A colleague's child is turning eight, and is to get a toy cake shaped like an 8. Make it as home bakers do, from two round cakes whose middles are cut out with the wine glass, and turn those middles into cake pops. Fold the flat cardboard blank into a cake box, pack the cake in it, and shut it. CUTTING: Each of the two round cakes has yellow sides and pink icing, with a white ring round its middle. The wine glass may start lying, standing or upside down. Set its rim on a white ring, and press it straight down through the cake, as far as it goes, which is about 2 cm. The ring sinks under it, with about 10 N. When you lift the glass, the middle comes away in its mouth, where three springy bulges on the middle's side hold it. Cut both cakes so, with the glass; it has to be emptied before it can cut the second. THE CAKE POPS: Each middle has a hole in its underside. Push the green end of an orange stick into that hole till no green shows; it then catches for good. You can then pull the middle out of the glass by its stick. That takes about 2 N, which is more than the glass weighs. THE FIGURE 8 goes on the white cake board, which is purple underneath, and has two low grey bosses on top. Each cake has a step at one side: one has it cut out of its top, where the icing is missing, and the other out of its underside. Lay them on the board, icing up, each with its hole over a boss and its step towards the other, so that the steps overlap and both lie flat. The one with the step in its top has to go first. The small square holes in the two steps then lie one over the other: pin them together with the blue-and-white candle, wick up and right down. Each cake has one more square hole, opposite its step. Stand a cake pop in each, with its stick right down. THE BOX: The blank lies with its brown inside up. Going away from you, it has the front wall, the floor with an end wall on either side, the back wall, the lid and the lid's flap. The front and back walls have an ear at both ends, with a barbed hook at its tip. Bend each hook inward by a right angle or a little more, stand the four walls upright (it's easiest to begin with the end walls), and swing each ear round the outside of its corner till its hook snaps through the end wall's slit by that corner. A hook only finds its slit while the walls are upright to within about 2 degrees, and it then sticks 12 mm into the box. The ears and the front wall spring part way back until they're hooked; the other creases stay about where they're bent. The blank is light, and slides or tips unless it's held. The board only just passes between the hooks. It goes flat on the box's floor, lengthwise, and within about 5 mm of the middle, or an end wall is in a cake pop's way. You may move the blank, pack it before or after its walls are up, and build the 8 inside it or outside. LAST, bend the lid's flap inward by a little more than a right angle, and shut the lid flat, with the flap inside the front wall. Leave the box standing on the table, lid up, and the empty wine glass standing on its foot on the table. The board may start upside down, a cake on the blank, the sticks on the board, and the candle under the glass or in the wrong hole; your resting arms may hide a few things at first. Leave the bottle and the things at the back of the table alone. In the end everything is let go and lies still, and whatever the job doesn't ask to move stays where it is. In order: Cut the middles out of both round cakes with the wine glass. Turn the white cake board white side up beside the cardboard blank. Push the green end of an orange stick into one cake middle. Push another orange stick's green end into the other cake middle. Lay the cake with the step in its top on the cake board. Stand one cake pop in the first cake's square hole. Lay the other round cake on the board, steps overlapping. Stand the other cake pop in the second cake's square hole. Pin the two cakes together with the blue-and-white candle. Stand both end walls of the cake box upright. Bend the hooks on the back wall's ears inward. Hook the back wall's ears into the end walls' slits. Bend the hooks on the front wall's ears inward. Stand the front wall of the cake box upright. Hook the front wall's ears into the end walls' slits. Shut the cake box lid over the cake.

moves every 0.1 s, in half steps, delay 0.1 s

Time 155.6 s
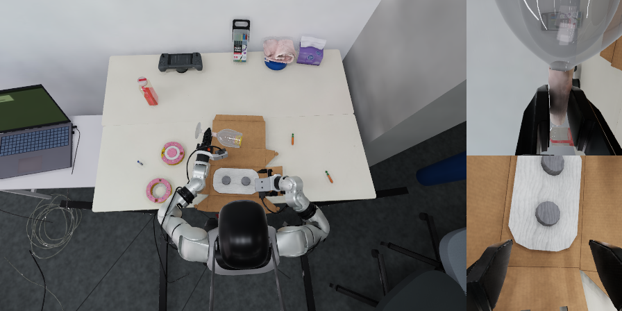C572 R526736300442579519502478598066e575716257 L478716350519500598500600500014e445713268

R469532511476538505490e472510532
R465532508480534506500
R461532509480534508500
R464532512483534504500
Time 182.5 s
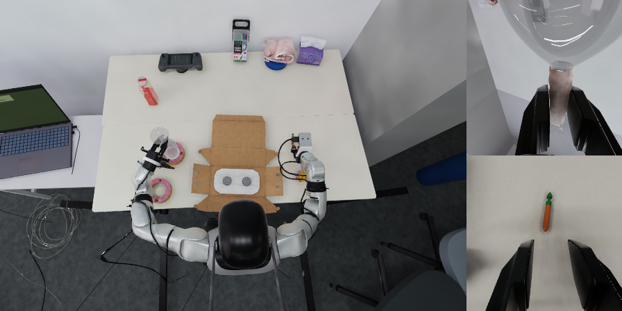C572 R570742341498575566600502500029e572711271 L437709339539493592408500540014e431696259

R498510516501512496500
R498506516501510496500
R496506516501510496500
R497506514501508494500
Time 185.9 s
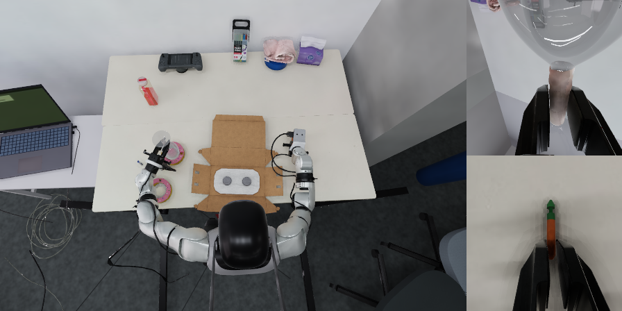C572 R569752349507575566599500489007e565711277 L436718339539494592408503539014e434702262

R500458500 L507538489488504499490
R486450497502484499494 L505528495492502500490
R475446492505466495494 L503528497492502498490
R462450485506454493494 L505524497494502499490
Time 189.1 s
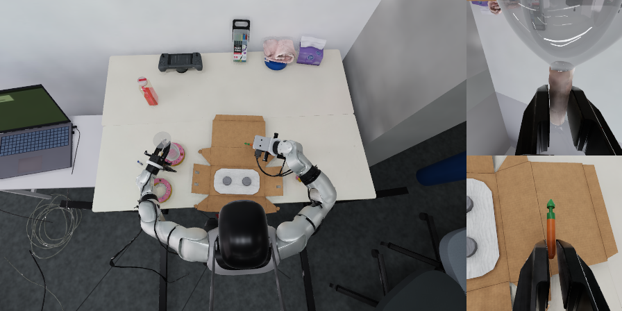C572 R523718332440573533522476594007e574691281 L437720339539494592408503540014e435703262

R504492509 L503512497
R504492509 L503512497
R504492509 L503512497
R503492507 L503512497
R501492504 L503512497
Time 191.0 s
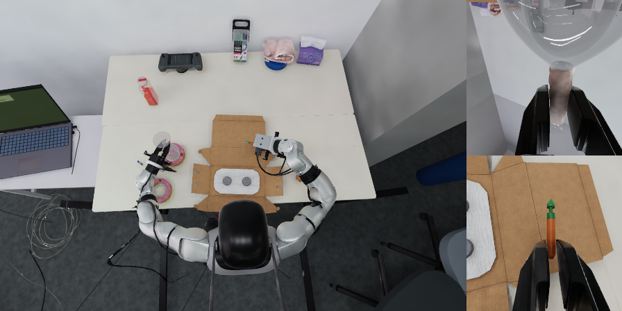C572 R524717333440572535524475594007e574691281 L436720339539497592408505539014e434702261

L500462502508500500490
L499456504510500500490
L499450504510500500490
L499446506512500503490
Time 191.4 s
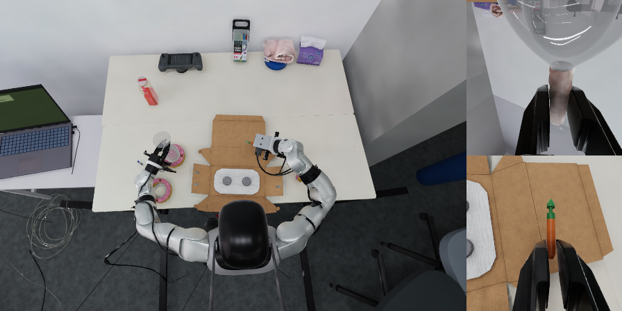C572 R524717333440572535524475594007e574691281 L437718338540499592408506540014e432699260

L501438506512500501490
L501434506512500501490
L501424506512500501490
L500416508515500499490
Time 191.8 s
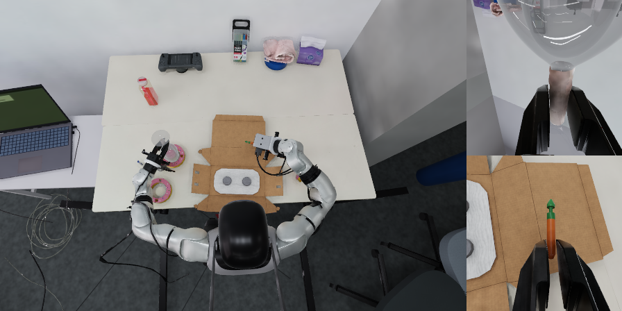C572 R524717333440572535524475594007e574691281 L436714338540501592408506540014e430696259

L512426511510498484490
L523440514503496468490
L537456517500496457490
L539466517499496452490
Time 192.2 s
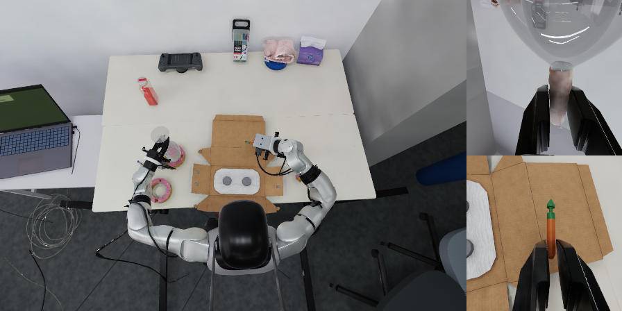C572 R524717333440572535524475594007e574691281 L439709339538500592409516538014e429692257

L539474517499494452490
L541476518499494452490
L541476518499494452490
L539474519499494452490
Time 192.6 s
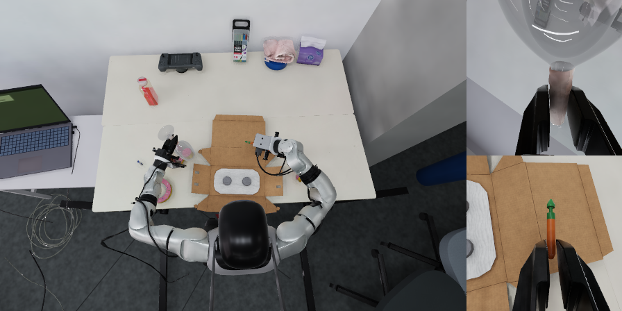C572 R524717333440572535524475594007e574691281 L447711341535499594416543532014e430693258

L537474519499492452490
L535474518499492452490
L535476518497492452490
L537478519497492452490
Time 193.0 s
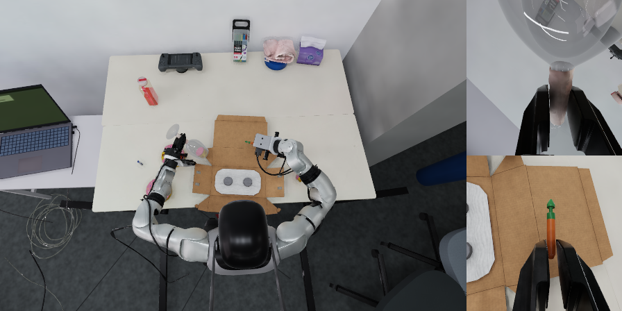C572 R524717333440572535524475594007e574691281 L455714343531498595432569524014e431698260

L534476520497492452490
L532474520497490452490
L528474521496490454490
L530472521497490452490
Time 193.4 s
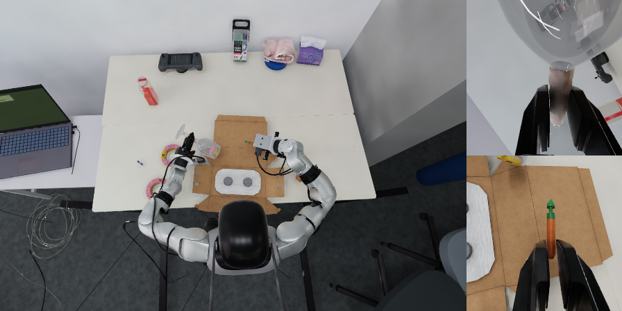C572 R524717333440572535524475594007e574691281 L463716345527500596452586514014e434703262

L530474521497490452490
L530472521499490452490
L530472521499488452490
L528472521498490454490
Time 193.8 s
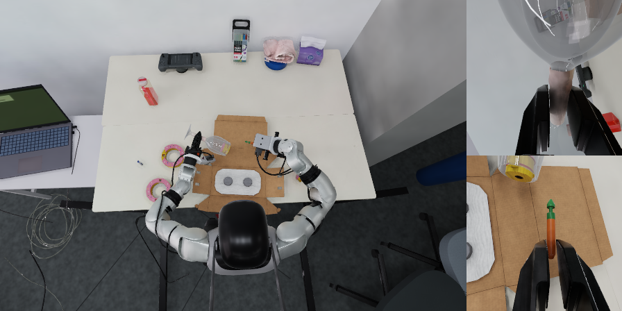C572 R524717333440572535524475594007e574691281 L469719347525502597473596505014e438707264

L514468518501490467490
L511466515502492474490
L511466515502492474490
L517466514502494472490
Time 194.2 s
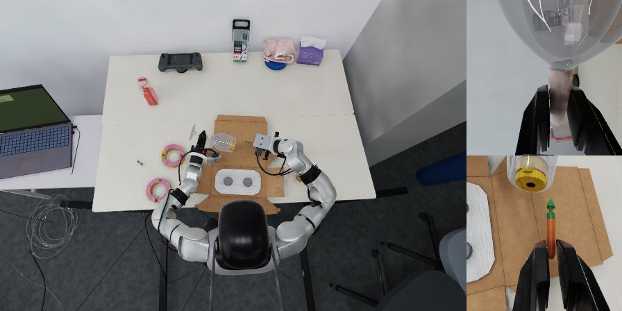C572 R524717333440572535524475594007e574691281 L474720349522504597493600497014e442711266

L509466512504492476490
L508464510508494485490
L507462506510494492490
L509464504511494496490
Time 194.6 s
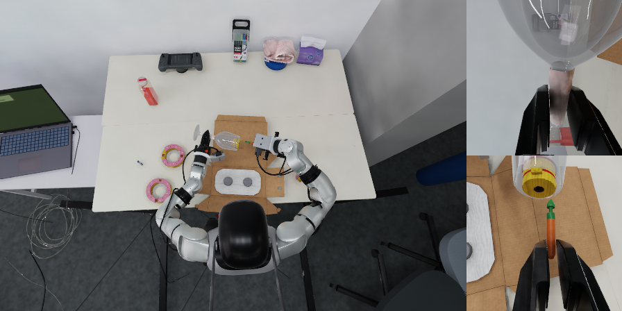C572 R524717333440572535524475594007e574691281 L477721349521505598502600494014e444713267

L512464503511496496490
L509464506511496498490
L501462506511496498490
L498464508511496498490
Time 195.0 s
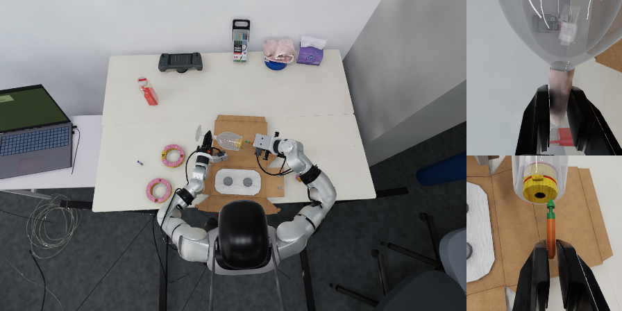C572 R524717333440572535524475594007e574691281 L478721349520506598502600494014e445713267

L498464508511496498490
L496464507511496498490
L496464507511496498490
L497472505509498498490
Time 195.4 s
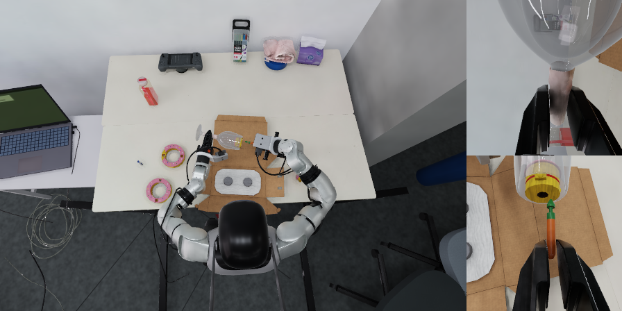C572 R524717333440572535524475594007e574691281 L479719349520504598502600495014e445713268

L495480505507498497490
L497488503
L498494501
hold
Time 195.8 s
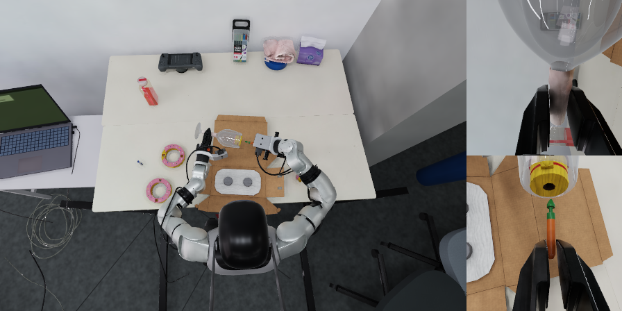C572 R524717333440572535524475594007e574691281 L478716349519501598503600498014e445713268

hold
hold
R497498497499502498494
R493496496
R493498496
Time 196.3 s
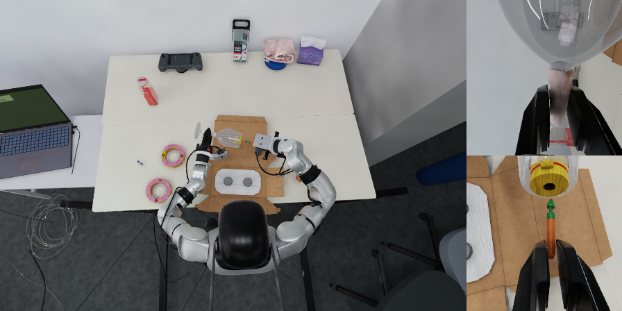C572 R523716333440572535525475594007e574690281 L478716350519500598504600499014e445713268

R493502496
R494502499
R494502501
R494502501
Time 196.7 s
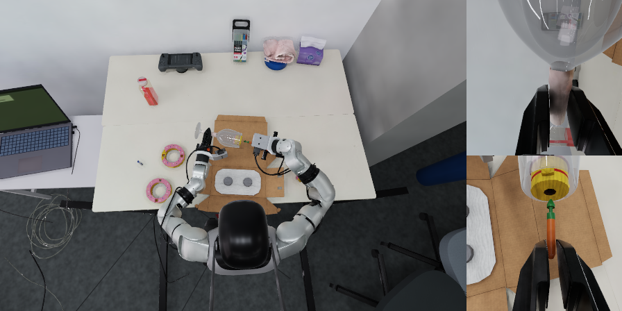C572 R522716333441573535525475594007e573690282 L478716350519500598504600499014e445713268

R496504501
R496504501
R496502501
R496502501
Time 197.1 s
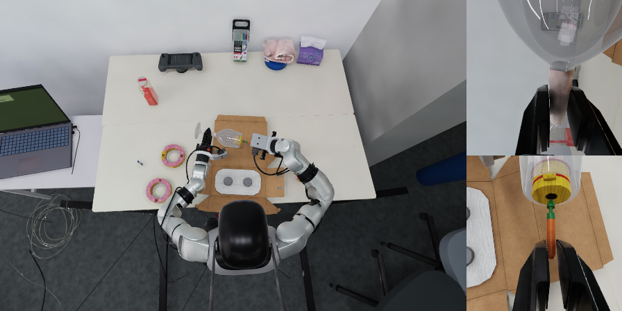C572 R521716333441573535525475594007e572690282 L478716350519500598504600499014e445713268

R498502501
R495504503
R495502503
R493502504
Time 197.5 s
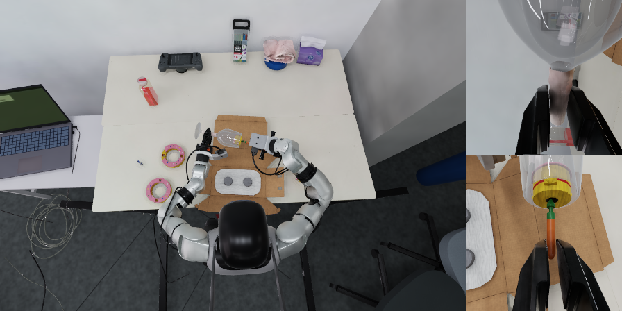C572 R519716333440573534524476594007e571690283 L478716350519500598504600499014e445713268

R493502504
R484504507
R478504507
R469504509
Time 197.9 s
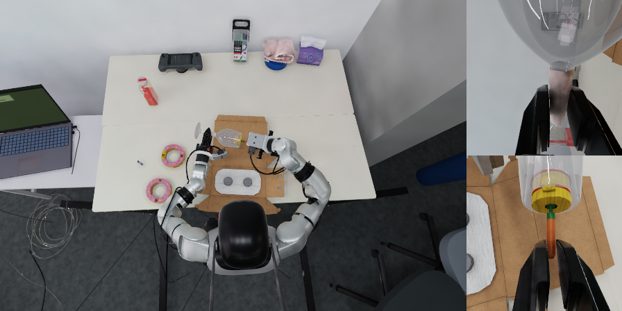C572 R517716334441573535525476594007e570690284 L478716350519500598504600499014e445713268

R465502510
R467502509 L502502499
R472502506 L504500499
R475498500502496499494 L511500496500504500490
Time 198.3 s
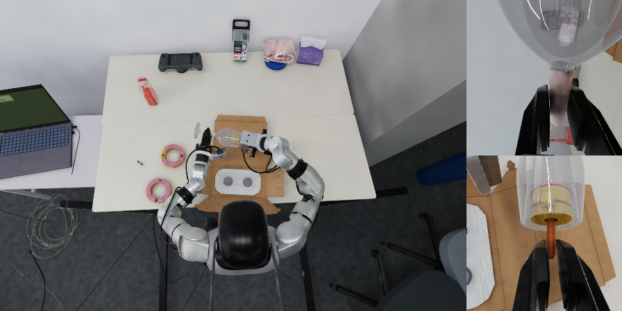C572 R512716336441573535525476594007e565691287 L477716350518500598503600499014e445713268

R479496495502494500494 L517498496500506498490
R481494493502492500494 L520496494500508498490
R481494492501492502494 L522496495500508498490
R485496492501494502494 L517498496500506498490
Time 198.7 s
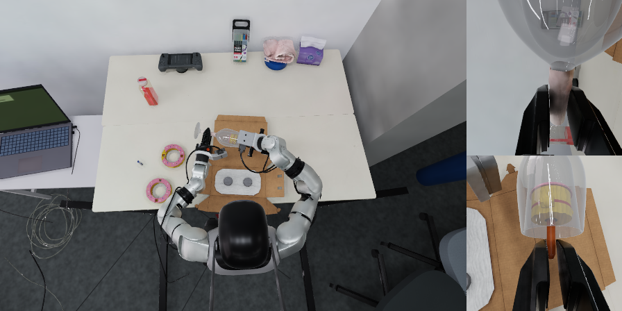C572 R510716336441573535525475594007e564691288 L478716349519500598504600499014e445713268

R491498496 L509500498
R502502499500498500494 L502500500500500500490
R512506501499502498494 L493502503500498502490
R536504494 L495502503
R552504490 L493502503
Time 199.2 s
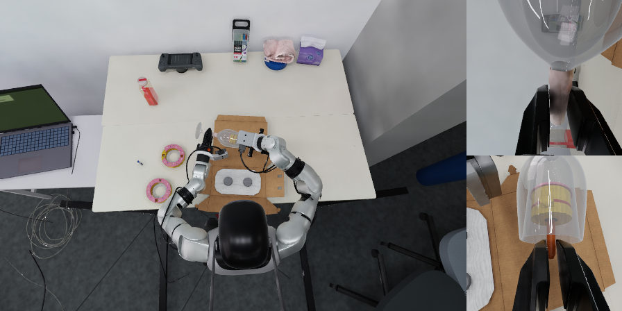C572 R510716336441573535524475594007e564690288 L479716349520500598504600499014e445713268

R550500487 L494502501
R540498489 L493498503
R535500490 L493498503
R533500491 L493498503
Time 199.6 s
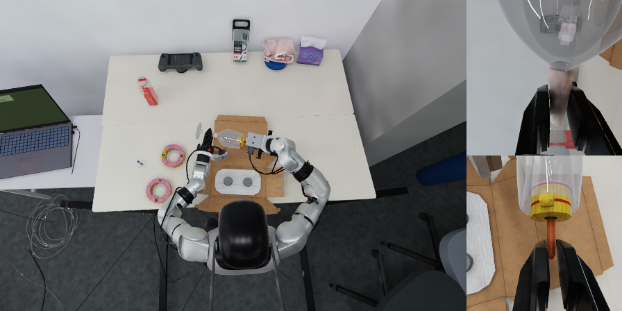C572 R519716334442574535525475594007e570690284 L479716349520501598504600498014e445713268

R522498493 L498498501
R516498492
R514498491
R514498493
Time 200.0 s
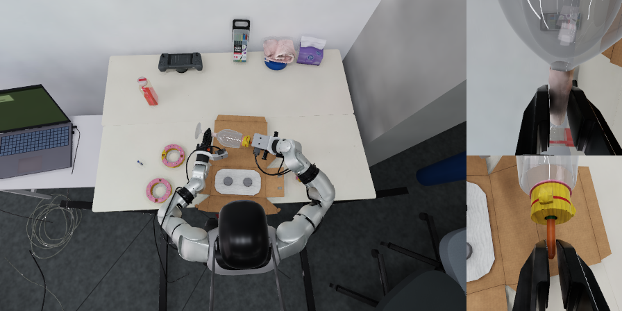C572 R523716333443574536525475593007e573690282 L478716349519501598503600498014e445713268

R514498493
R514500493
R510500494
R503500497
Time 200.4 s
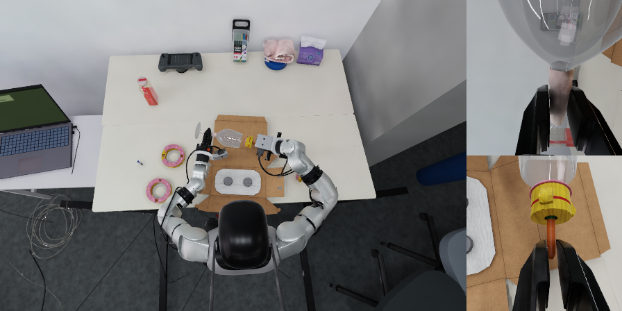C572 R526716332443574536525475593007e575690280 L478716350519501598503600499014e445713268

hold
hold
hold
R516502493 L485500503
R529500490 L471500508
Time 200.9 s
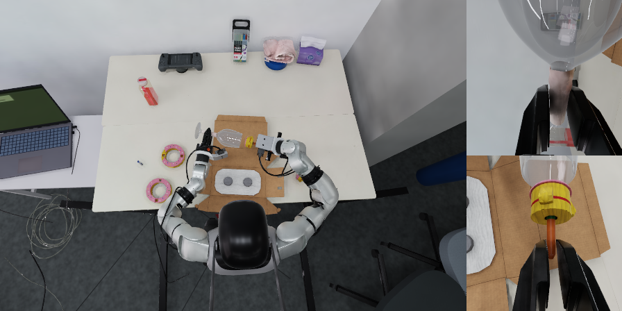C572 R527716332442574535525475594007e577690278 L478716350519500598503600499014e445713267

R552504481499512504494 L451502497501496488490
R562508473499520506494 L442508486502490476490
R567508470498526508494 L438508477503488470490
R562504471498526508494 L442500474505488468490
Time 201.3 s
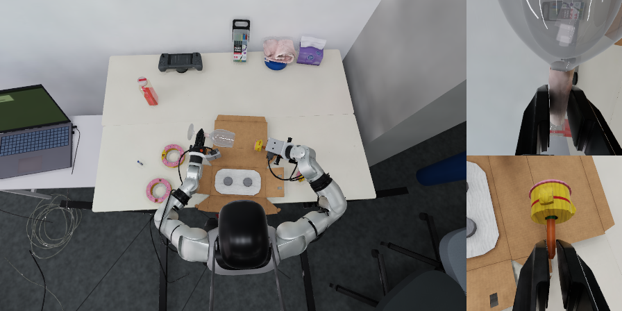C572 R537719328445574538533477592007e581690272 L470717349515499599509600500014e442713264

R564504472498528508494 L441498472508488467490
R564504474500528508494 L441500470506488466490
R563502476502526509494 L439500469506488466490
R565500476502526509494 L439500469508488467490
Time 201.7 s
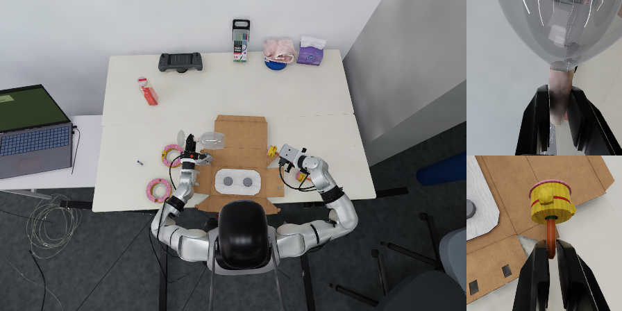C572 R549723322450574545550482585007e587688260 L459719344506493600525597505014e440714257

R565496478502528509494 L441500470507490469490
R564494480504528509494 L442498468507490469490
R568494483506528508494 L438496465505488468490
R570494483505528505494 L441494464506488466490
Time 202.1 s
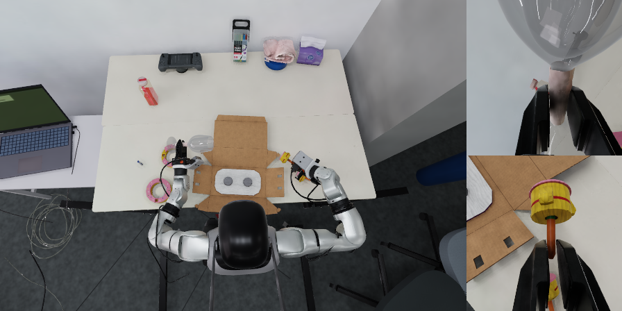C572 R562726316455574550564488575007e589686249 L449719338498489599541591511014e438715251

R572496482503528505494 L443488462508488467490
R577504477501530502494 L441488462508488467490
R578512473499530504494 L443490464508488467490
R581512472498530501494 L441492464506488466490
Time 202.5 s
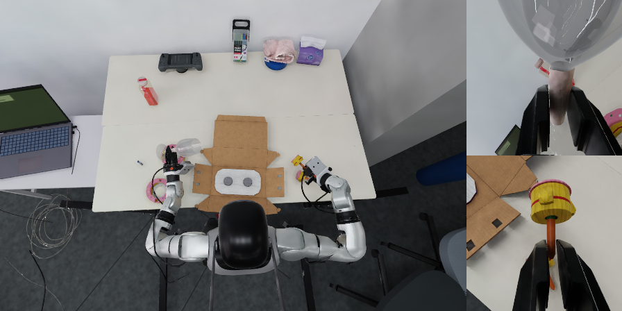C572 R573727311461572558577491563007e589689241 L439719332487488598555582517014e436714244

R581514470495530503494 L441492464506488466490
R580516467495528503494 L441494464505488468490
R580518465495530503494 L441494464507488469490
R580520465493530503494 L439496463507488469490
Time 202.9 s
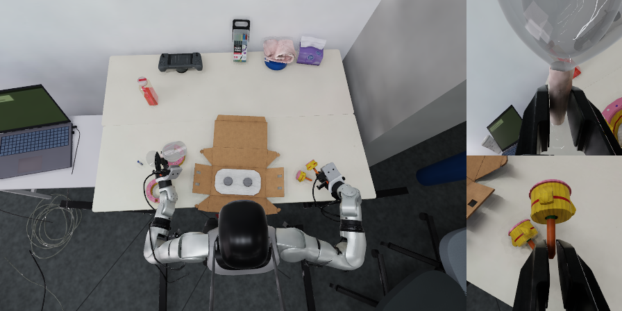C572 R586730306469572563587495549007e588692235 L429718326477488597567570525014e436713238

R578520465493530503494 L436500465507488469490
R576528464493530504494 L434504464506486466490e509504471
R577538462493532504494 L431506461506486464490
R568540465491528504494 L435506462505488468490
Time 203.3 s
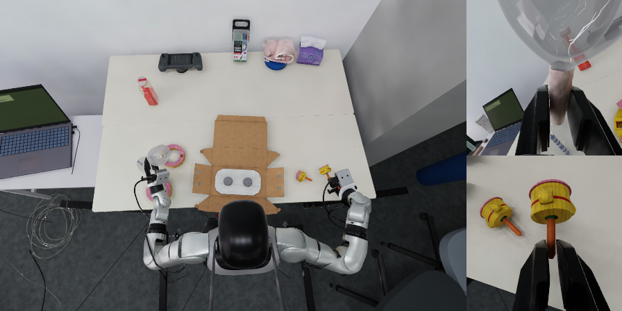C572 R599733302479572566595499532007e588693232 L418718320468489594576556533014e436713234

R541542475491518502494 L431506463505488468490
R518542484494508501494 L427510460506486464490
R505536489 L436512465505486468490
R505534489 L434514464505486468490
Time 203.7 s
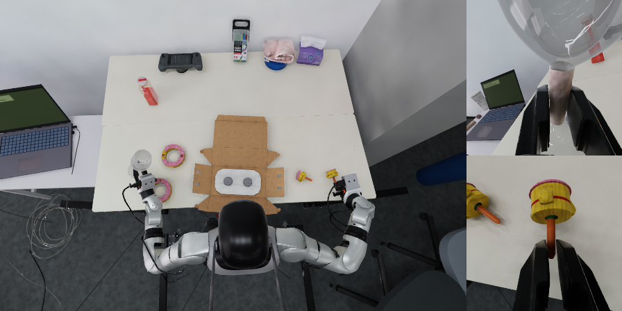C572 R605738299483573567597502523007e587696232 L407720314459493591582540540014e437713231

R503532488 L429516463506486466490
R503528488 L434516464505486470490
R503528488 L433516462505486470490
R502530490 L429518461505486468490
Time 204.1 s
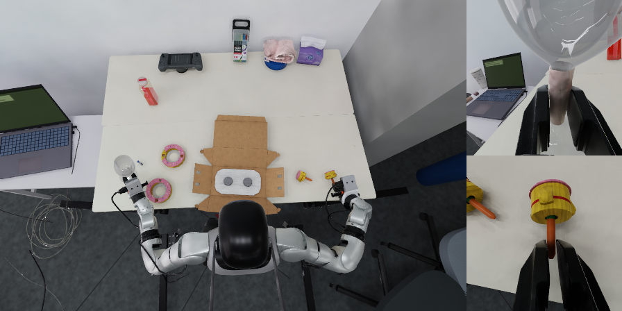C572 R605742299483573567597502523007e586698233 L397722310451498587584525548014e437713230

R502530490 L433518464505486470490
R503526488 L434528466505484468490
R503522488 L434538468506484466490
R502518490 L443534470505486470490
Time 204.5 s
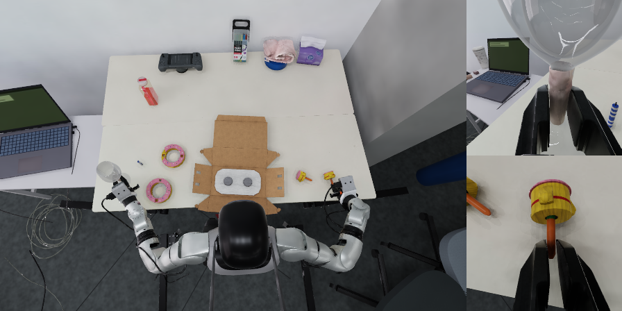C572 R605745299483573567597502523007e586699233 L386726305444504583583508555014e437713231

R502514490 L464544479502492482490
R502510490 L484552490499498494490
R502510490494500499528 L491550494
R502508490494500499528 L498542491
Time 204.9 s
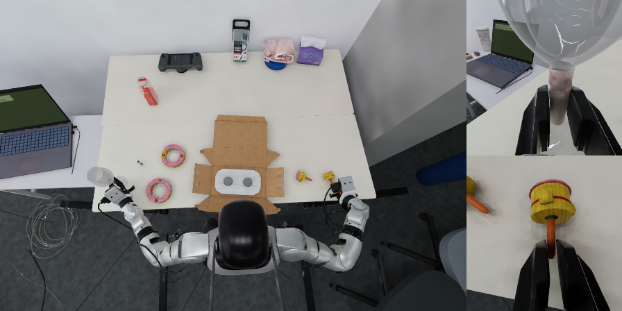C572 R605746299484573567597501523009e586700233 L380733304440508580580497560014e438716236

R504496484494500499521 L498532489
R505480481 L500528492
R505452479 L499526494
R503434480 L499524494
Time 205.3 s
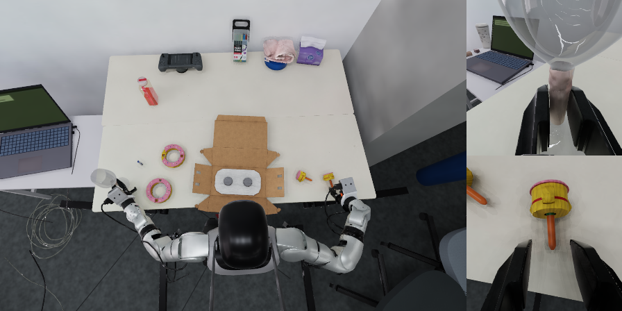C572 R606745296485575564597500522033e586698232 L380739303440508580580497560014e439718240

R513434499489500495500 L500520492
R524444520474502490500 L500518492
R537468546462504485540 L499514494
R544496549458508486540 L499512494
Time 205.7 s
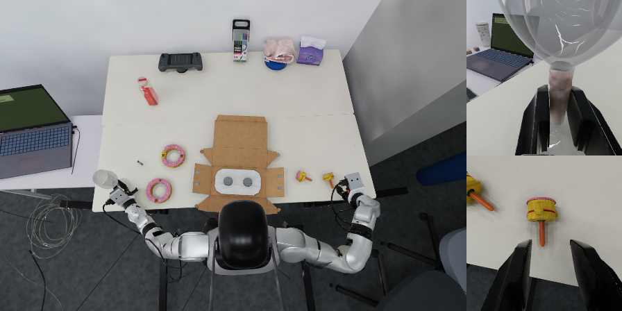C572 R609734298488581557597496525039e588690236 L380742303440508580580497560014e440718242

R536520547452510487529 L499508494
R531536534444514485509 L502508492
R502554499433514478500 L502508492
R479558468428512473500 L502508492
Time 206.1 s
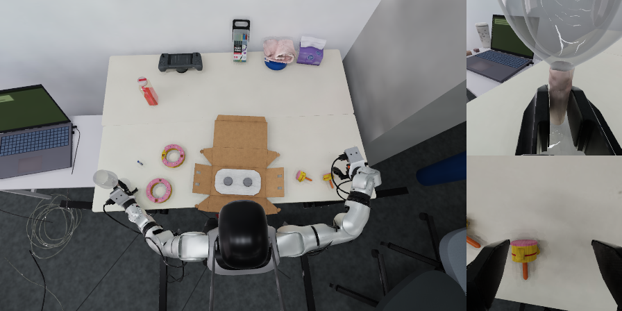C572 R610731315493590543597496524074e588686258 L380742303440507580580498560014e440719244

R459536447437510473500 L502508492498502500514
R442518451446506475500 L501508494498502500509
R464508461465506482500 L501506494498500500531
R485506478482504490500 L501500496498500500523
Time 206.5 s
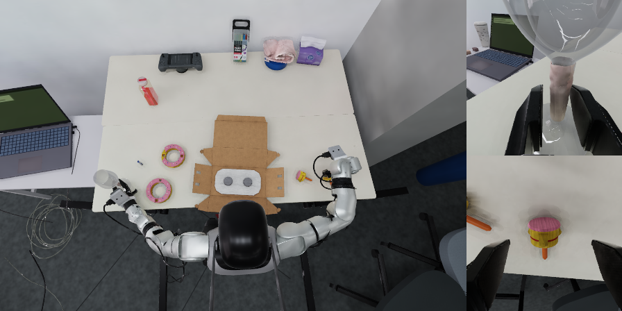C572 R602737309507599511597491524074e584687267 L380743303441508580580498559028e440719244

R502502490495504497500 L500498500500500500514
R503500497
hold
R504498499 L499498498
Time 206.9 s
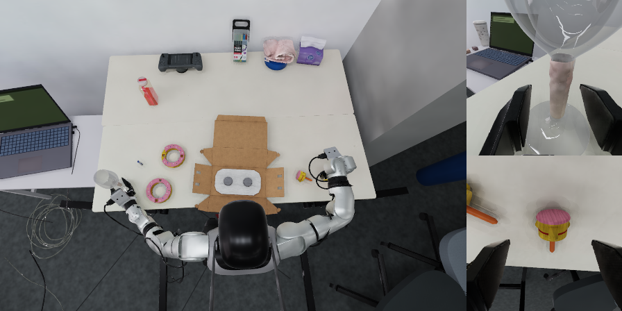C572 R601737307509599506597490523074e584687268 L380743303441509580580498559046e440719243

hold
L518496475
L536492453
L541490458
